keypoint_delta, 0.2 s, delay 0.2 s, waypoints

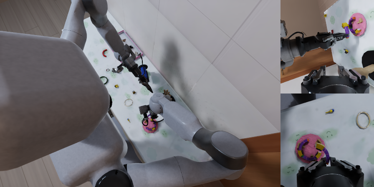R 70 999 256, -6 100 7, -27 -8 96, 9. L 69 875 372, 61 35 -71, -5 91 41, 29. Camera 1105, 0 93 38, 100 0 0

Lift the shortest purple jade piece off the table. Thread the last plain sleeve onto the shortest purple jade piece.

R540453523472496542488492526 L490512491491509498501499498
